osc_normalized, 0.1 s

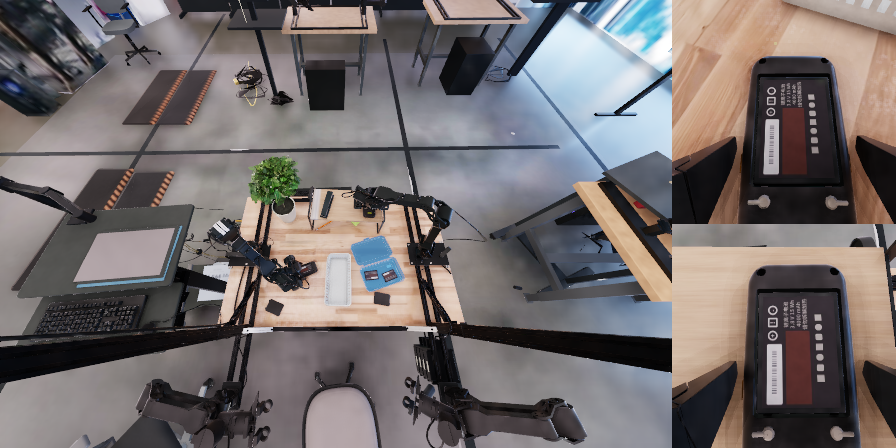R 238 -168 169, 50 -3 -87, -6 -100 0, 80. L -92 197 19, 24 -59 -77, -93 -37 -1, 80. Camera -311 12 1051, 44 0 -90, -1 -100 -1

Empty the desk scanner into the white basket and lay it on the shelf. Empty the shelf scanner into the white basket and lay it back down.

[0.002, -0.002, 0.002, 0.000, 0.000, 0.000, -1.00, -0.001, 0.002, 0.002, 0.000, 0.000, 0.000, -1.00]
